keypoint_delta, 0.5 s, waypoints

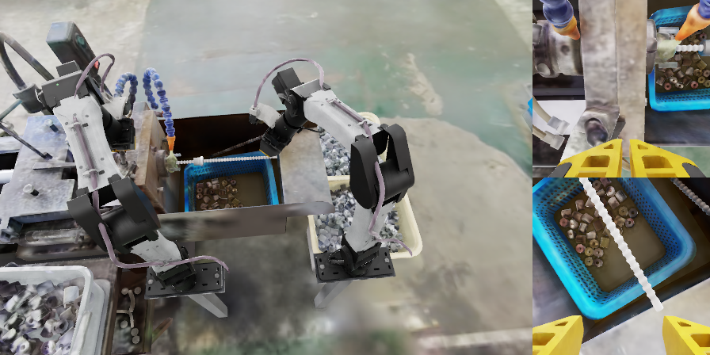R -5 743 525, -45 89 8, 42 14 90, 45. L -361 645 453, -1 98 22, 100 -1 9, 3. Camera 922, -2 87 49, 100 2 0

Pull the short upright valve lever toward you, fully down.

R404582541515488442449486444 L506512429500500505491499504
